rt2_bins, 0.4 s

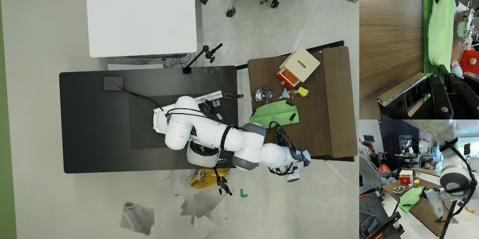R 581 -36 31, -10 82 -57, -10 56 82, 9. Camera -6 54 1994, 0 -2 -100, 100 1 0

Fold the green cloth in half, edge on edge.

0 128 127 132 119 125 128 255
